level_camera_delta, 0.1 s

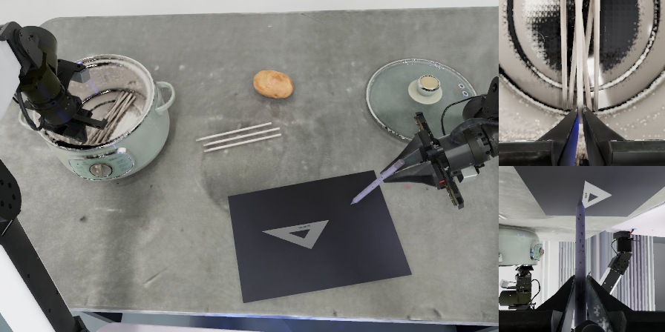R 189 582 306, -89 42 -15, 16 -1 -99, 9. L -370 626 431, 1 100 2, 94 0 -35, 3. Camera 720, -6 87 49, 100 7 0

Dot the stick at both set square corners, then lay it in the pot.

R500500500500500500491 L500500500500500500512
